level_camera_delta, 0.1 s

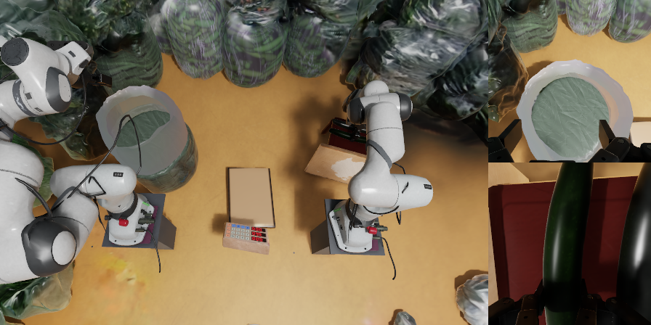R 689 1403 840, -6 98 -18, 30 19 94, 39. L -515 757 667, 3 87 50, 100 -2 -2, 88. Camera 1665, 1 90 43, 100 -2 0

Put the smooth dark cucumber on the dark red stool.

R501498500500500500461
